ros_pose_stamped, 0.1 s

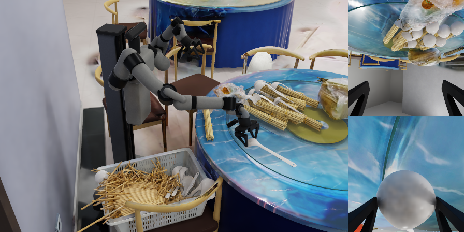R 649 -128 75, 38 -12 -92, 43 90 6, 68. L 272 253 309, 79 -2 -61, 0 100 -3, 89. Camera 767 -1506 1136, -29 77 -56, 94 35 0
right_pose: {position: {x: 0.6494, y: -0.1276, z: 0.0752}, orientation: {x: 0.225, y: 0.953, z: -0.015, w: 0.200}}
right_gripper: {position: 0.0682}
left_pose: {position: {x: 0.2721, y: 0.2526, z: 0.3085}, orientation: {x: -0.004, y: 0.898, z: -0.013, w: 0.439}}
left_gripper: {position: 0.0893}

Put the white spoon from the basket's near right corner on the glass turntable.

right_pose: {position: {x: 0.6482, y: -0.1258, z: 0.0687}, orientation: {x: 0.229, y: 0.953, z: -0.012, w: 0.199}}
right_gripper: {position: 0.0858}
